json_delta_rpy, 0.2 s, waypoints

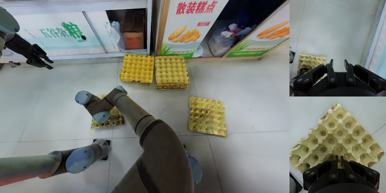R 323 273 54, 0 -1 -100, 81 -58 1, 13. L 539 569 352, 0 -1 -100, 95 33 0, 44. Camera 206 -63 759, 33 4 -94, 5 -100 -2

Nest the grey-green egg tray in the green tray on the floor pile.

{"right": {"position": {"x": 0.1, "y": -0.1, "z": 5.7}, "rotation": {"roll": 0.0, "pitch": -0.2, "yaw": 0.0}, "grip": 0.00}, "left": {"position": {"x": 0.0, "y": 0.1, "z": -0.2}, "rotation": {"roll": 0.0, "pitch": 0.0, "yaw": -0.1}, "grip": 0.49}}
